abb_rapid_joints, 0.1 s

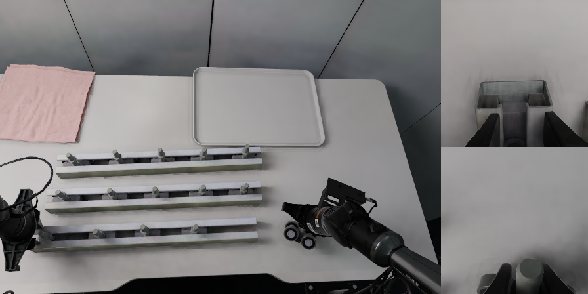R joints 21 76 -22 -16 31 58, 195 -263 65, 23 -4 -97, -40 -92 -6, 17. L joints 20 85 -27 -1 38 -71, 173 369 54, 0 0 -100, 100 2 0, 29. Camera 28 22 843, 42 -9 -90, -3 -100 9
T_ROB_R: MoveAbsJ [21.4,76.4,-22.4,-15.8,30.6,57.8], vmax, fine, tool0;
T_ROB_R: g_MoveTo 16.9;
T_ROB_L: MoveAbsJ [19.8,84.7,-27.4,-0.8,37.6,-71.2], vmax, fine, tool0;
T_ROB_L: g_MoveTo 29.4;

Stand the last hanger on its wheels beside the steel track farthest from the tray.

T_ROB_R: MoveAbsJ [33.0,74.1,-20.1,-35.2,26.3,76.4], vmax, fine, tool0;
T_ROB_R: g_MoveTo 0.0;
T_ROB_L: MoveAbsJ [20.1,86.5,-27.3,-1.3,37.4,-70.8], vmax, fine, tool0;
T_ROB_L: g_MoveTo 30.2;
